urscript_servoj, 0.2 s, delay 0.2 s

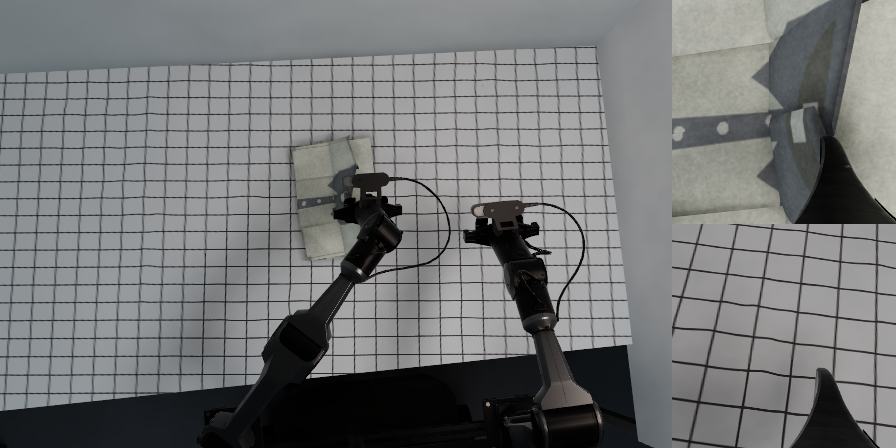R joints 6 93 -64 3 25 1, 433 -255 167, 63 5 -78, 7 -100 0, 41. L joints -43 145 -134 22 69 -46, 486 4 71, 44 12 -89, 4 -99 -12, 41. Camera 240 65 1461, 14 0 -99, -4 -100 0
servoj([0.1081, 1.6207, -1.1172, 0.0448, 0.4415, 0.0123]) # right
rq_move(150) # right
servoj([-0.7513, 2.5283, -2.3433, 0.3840, 1.2008, -0.7985]) # left
rq_move(150) # left

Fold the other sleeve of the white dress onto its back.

rq_move(148) # right
servoj([-0.7812, 2.5033, -2.4078, 0.4001, 1.1884, -0.7998]) # left
rq_move(148) # left
